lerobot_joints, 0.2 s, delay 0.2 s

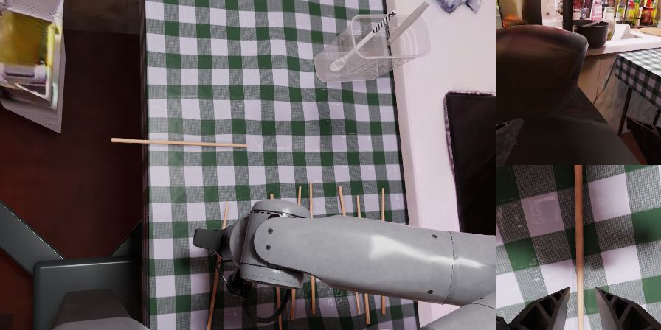R joints -28 -14 -29 -137 -51 1 61, 138 -215 40, 1 -1 -100, 24 97 0, 19. L joints 160 -58 -134 -107 -48 -12 -45, 244 398 178, 88 -37 -30, -38 -92 3, 83. Camera 150 14 857, 14 -32 -94, -6 -95 31
{"right_j1.pos": -28.0, "right_j2.pos": -14.1, "right_j3.pos": -28.9, "right_j4.pos": -137.5, "right_j5.pos": -51.1, "right_j6.pos": 1.1, "right_j7.pos": 61.4, "right_grip.pos": 23, "left_j1.pos": 159.6, "left_j2.pos": -57.6, "left_j3.pos": -133.7, "left_j4.pos": -107.4, "left_j5.pos": -48.0, "left_j6.pos": -12.5, "left_j7.pos": -44.7, "left_grip.pos": 100}

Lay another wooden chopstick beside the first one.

{"right_j1.pos": -27.1, "right_j2.pos": -12.9, "right_j3.pos": -30.8, "right_j4.pos": -138.5, "right_j5.pos": -52.3, "right_j6.pos": -0.2, "right_j7.pos": 61.0, "right_grip.pos": 24, "left_j1.pos": 159.6, "left_j2.pos": -57.6, "left_j3.pos": -133.7, "left_j4.pos": -107.4, "left_j5.pos": -48.0, "left_j6.pos": -12.5, "left_j7.pos": -44.7, "left_grip.pos": 100}
